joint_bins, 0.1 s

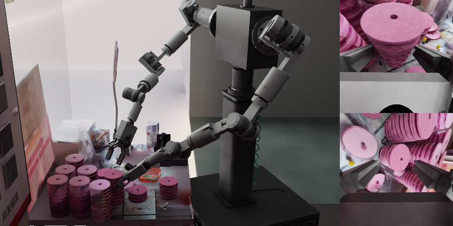R joints 144 -88 -138 -42 31 42 -69, 605 -45 137, 53 32 -79, 68 40 61, 74. L joints 53 88 -29 -36 -6 7 -44, 614 101 97, 55 -51 -66, -67 -74 2, 74. Camera 949 1670 1020, -33 -88 -34, -94 35 0

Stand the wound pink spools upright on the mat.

128 128 128 128 128 128 128 254 128 128 129 129 128 127 128 228
